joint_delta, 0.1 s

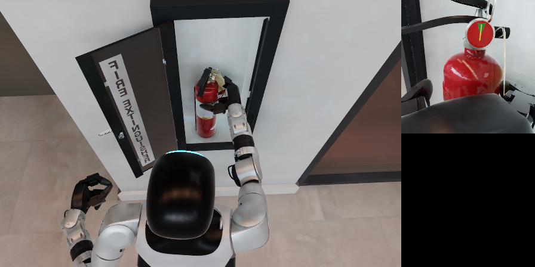R joints -62 -12 13 57 16 14 -5, 473 -19 951, 26 96 -15, 97 -25 8, 88, tips -18 31 133, -19 134 128, -48 46 58. L joints 32 23 28 3 -32 -11 -36, 156 254 871, 40 -91 1, 91 40 3, 0, tips -1 78 122, 0 84 127, 45 45 60. Camera -153 -46 1743, 51 4 -86, 8 -100 0

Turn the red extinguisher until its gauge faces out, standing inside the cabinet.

R502496493491507505499467t501504501i500498500 Lt500500500i500500500
